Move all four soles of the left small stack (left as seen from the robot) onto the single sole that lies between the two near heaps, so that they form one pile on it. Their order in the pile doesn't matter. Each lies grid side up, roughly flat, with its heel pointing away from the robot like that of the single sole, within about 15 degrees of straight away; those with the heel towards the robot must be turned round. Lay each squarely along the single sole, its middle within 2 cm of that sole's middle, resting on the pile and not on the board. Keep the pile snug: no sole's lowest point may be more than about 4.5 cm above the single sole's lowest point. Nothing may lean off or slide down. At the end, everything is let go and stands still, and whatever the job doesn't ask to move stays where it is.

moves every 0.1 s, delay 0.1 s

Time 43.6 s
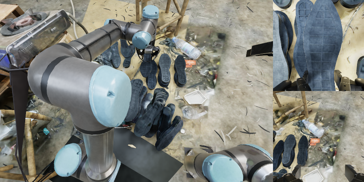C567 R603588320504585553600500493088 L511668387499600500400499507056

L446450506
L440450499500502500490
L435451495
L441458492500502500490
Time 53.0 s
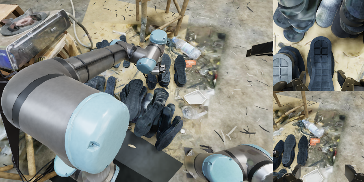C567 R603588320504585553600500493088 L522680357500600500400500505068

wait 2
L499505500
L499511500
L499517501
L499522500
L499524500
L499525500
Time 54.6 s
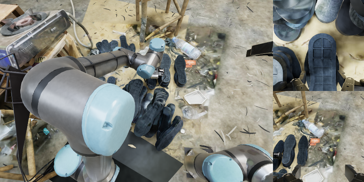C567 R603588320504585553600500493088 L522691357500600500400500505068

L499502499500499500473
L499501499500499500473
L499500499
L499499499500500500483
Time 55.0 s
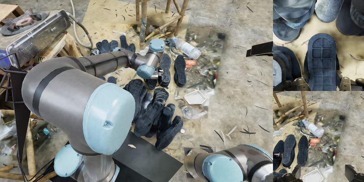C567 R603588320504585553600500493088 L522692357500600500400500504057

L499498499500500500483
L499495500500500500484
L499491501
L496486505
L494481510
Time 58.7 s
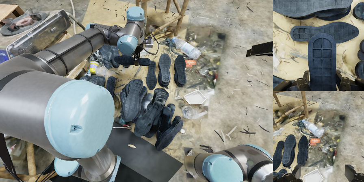C567 R603588320504585553600500493088 L496665374500600499497499400056

L485486505501466500490
L486486505501466500490
L486486506500466500490
L486487506500466500490
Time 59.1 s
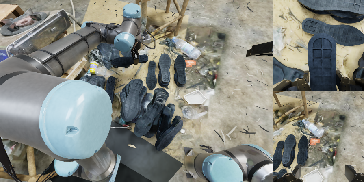C567 R603588320504585553600500493088 L493662375500600499526500403056

L487487505500470500490
L489488505501473500490
L492490503501481500490
L495492502501488500490
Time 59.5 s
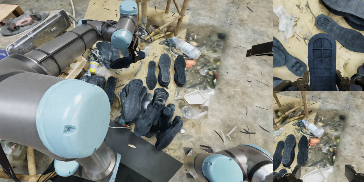C567 R603588320504585553600500493088 L490660376500600499546499411056

L497494502501493500490
L499495501501497500490
L499496501
L500496501
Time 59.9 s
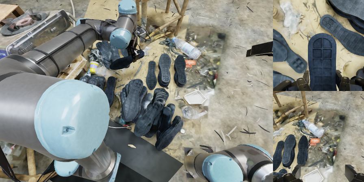C567 R603588320504585553600500493088 L489660376500600499553500415056

L500497501
L500497500
hold
hold
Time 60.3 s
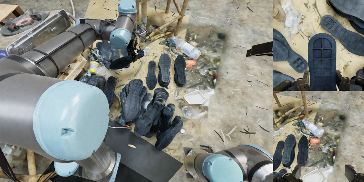C567 R603588320504585553600500493088 L489659376500600500554500416056

hold
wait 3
L496503498500498500490
L486507492501493500490
L471513483502484501490
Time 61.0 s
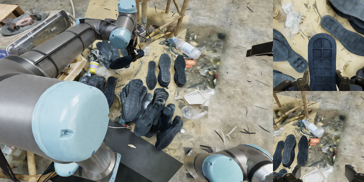C567 R603588320504585553600500493088 L489659376500600500554500416056

L454520470504475501490
L439528457506466502490
L428534443507459502490
L423539431509454502490
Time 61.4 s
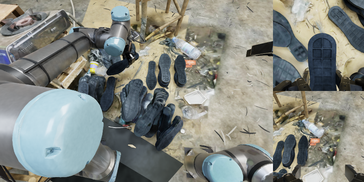C567 R603588320504585553600500493088 L479663370499600503568503427056

L423543422509452501490
L428543418510452501490
L437541419509456501490
L449536428508462500490
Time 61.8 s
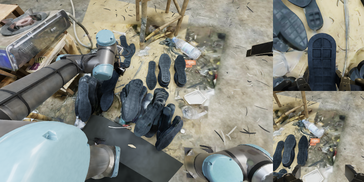C567 R603588320504585553600500493088 L459673350494599510592509463056

L464528443506471500490
L477519462504481500490
L487512477502489500490
L493506488501494500490
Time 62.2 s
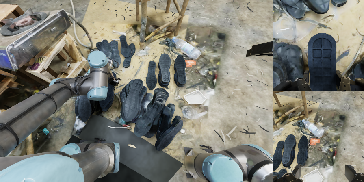C567 R603588320504585553600500493088 L452679338491599513598511484056

L497503494500497500490
L498502497
L499501498
hold
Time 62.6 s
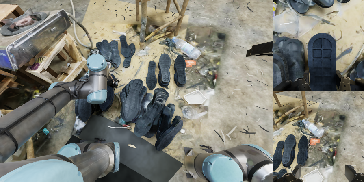C567 R603588320504585553600500493088 L450680336491599513599511487056

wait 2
L500505500
L500509500
L500512501
L500513501
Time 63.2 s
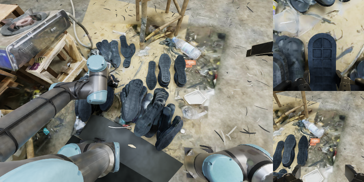C567 R603588320504585553600500493088 L450681335491599513599511488056

L500511501
L501509500
L501507500
L501504500
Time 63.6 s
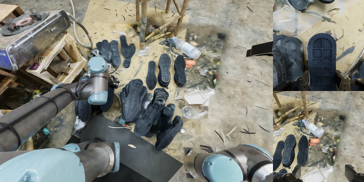C567 R603588320504585553600500493088 L450684336491599513599511488056

L501503500500500500514
L501501500500500500512
L500500500500500500512
L500499500500500500512
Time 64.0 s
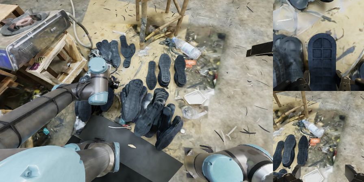C567 R603588320504585553600500493088 L450684336491599513599511488059

L500492500500500500505
L500485500
L502470501498500499500
L504457503497500498500
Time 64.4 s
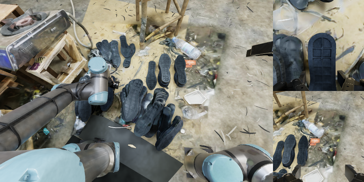C567 R603588320504585553600500493088 L450683335491599513599511488068

L515445508495499497500
L524437512495499496500
L537436518494499495500
L546437523494499495500
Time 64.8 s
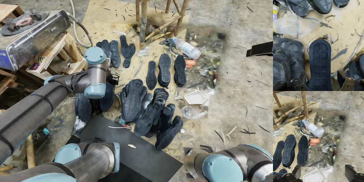C567 R603588320504585553600500493088 L454670338493599509599508488068

L552444525493498495500
L555450527493498495500
L550459524494498496500
L544467521494499496500
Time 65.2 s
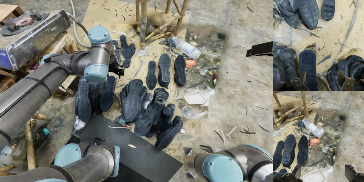C567 R603588320504585553600500493088 L466657344497600503599503489068

L531477514496499497500
L520486509497500498500
L511492505
L506496502
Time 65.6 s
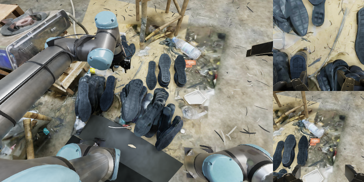C567 R603588320504585553600500493088 L473652347500600500599500490068

L503497501
L501498501
hold
hold
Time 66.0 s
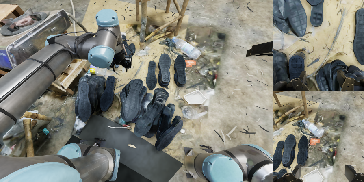C567 R603588320504585553600500493088 L474651348500600499599500490068

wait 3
L505503505
L520510518
L544522537
L571538554
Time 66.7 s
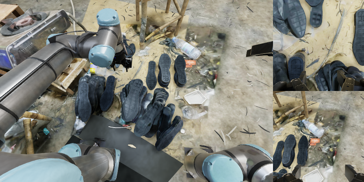C567 R603588320504585553600500493088 L476652350500600499599500490068

L597555565
L583548552
L596560549
L600568542501500500500
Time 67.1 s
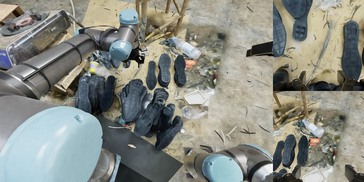C567 R603588320504585553600500493088 L494662363500600499599500490068

L580556530
L578558524
L562547516
L544534510
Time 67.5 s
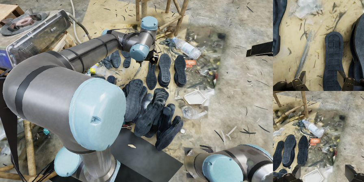C567 R603588320504585553600500493088 L516677372500600500599500490068

L528522506
L516512503
L508506501
L503503500
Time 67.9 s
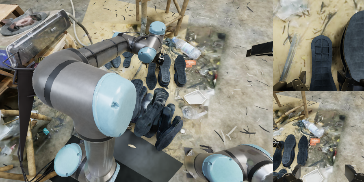C567 R603588320504585553600500493088 L523683374500600500599500490068

hold
L498499499
L497498499
L497498499
L497498499
L498497500
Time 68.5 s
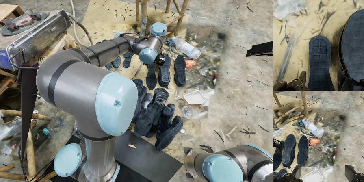C567 R603588320504585553600500493088 L524684374500600500599500490068

L499497500
hold
hold
hold
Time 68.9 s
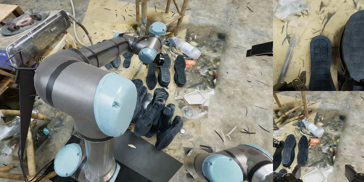C567 R603588320504585553600500493088 L523683374500600500599500490068

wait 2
L501507501500500498500
L502513502500500496500
L502519502500500494500
L501523501499500494500
L500525500499500495500
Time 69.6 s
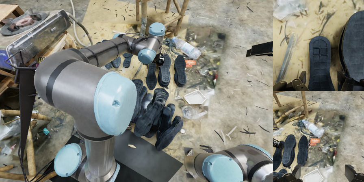C567 R603588320504585553600500493088 L524685374503600501599497490068

L500526500499500497500
L500523499
L500522499
L500520499
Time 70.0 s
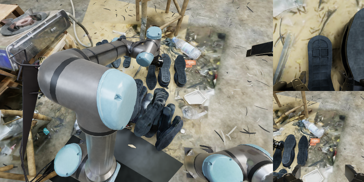C567 R603588320504585553600500493088 L524690374506600500599494490068

L499517499
L499515499
L499511499
L499508499
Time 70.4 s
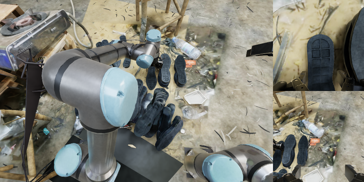C567 R603588320504585553600500493088 L524694374506600500599494490068

L499505499499500500473
L499504499499500500473
L500502500500500500473
hold
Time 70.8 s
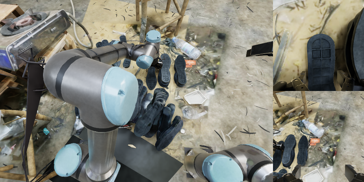C567 R603588320504585553600500493088 L524695374506600500599494490062

L500500500500500500483
L500500500500500500484
L498493503500500500484
L495486507
L489472517
L483459527
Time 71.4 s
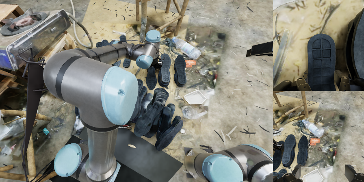C567 R603588320504585553600500493088 L523694375506600499599494490056

L474444536
L465435542
L454430540501501500490
L461444530
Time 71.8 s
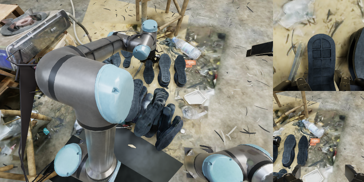C567 R603588320504585553600500493088 L517683382506600499599494490056

L455444526501502500490
L447445520
L436442516500502500490
L448454511
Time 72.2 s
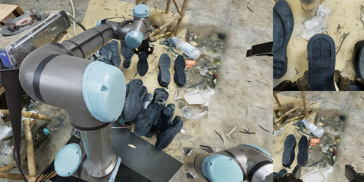C567 R603588320504585553600500493088 L504669389506600499599494488056

L445456507500502500490
L443457505
L446460503501502500490
L449463502
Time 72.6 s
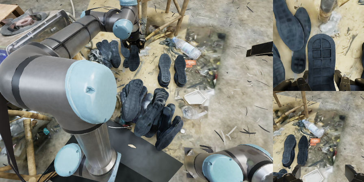C567 R603588320504585553600500493088 L490659391506600499599494487056

L464472501
L476481500
L487488500
L494493500
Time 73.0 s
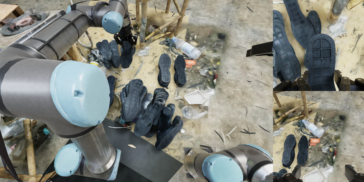C567 R603588320504585553600500493088 L482653391506600499599494486056

L497495500
L499496500
L499496500
L500497500
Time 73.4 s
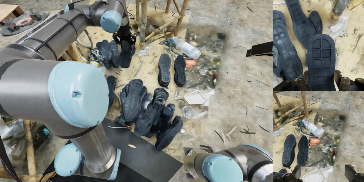C567 R603588320504585553600500493088 L481653391506600499599494486056

hold
hold
hold
hold
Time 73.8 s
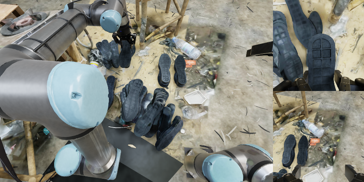C567 R603588320504585553600500493088 L481652391506600500599494486056

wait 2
L498502498
L492504492501501500490
L483508483
L471512470503501501490
L461517458505501501490
L453522444506501502490
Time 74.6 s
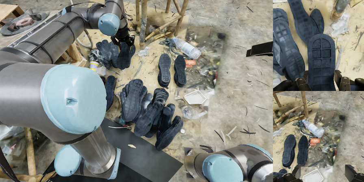C567 R603588320504585553600500493088 L478653388506600501599494485056

L448528432507501503490
L446533422508501503490
L447538414508501504490
L450541409508501504490
